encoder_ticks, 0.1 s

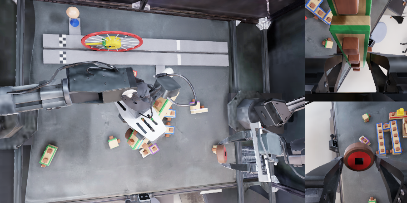R joints 32 -38 34 -24 51 55, -114 -170 303, -10 73 -67, 95 -12 -28, 51. L joints 10 -3 1 -29 78 -25, -42 72 291, -42 -31 -85, -68 -51 53, 32. Camera -4 197 870, 7 -27 -96, -2 -96 27
2412,1614,2429,1770,2624,2670,51,2157,2010,2062,1719,2931,1761,32

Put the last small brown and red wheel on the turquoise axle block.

2352,1568,2392,1722,2613,2690,10,2198,2097,1946,1637,2987,1597,0
